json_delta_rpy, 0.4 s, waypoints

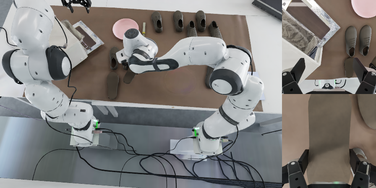R 331 107 86, -6 2 -100, 37 93 0, 71. L 555 409 332, -8 -3 -100, 0 -100 3, 88. Camera -180 20 1085, 33 2 -94, 6 -100 0

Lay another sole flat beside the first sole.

{"right": {"position": {"x": -65.6, "y": 35.4, "z": -18.7}, "rotation": {"roll": -1.2, "pitch": -2.8, "yaw": 25.4}, "grip": 0.36}}
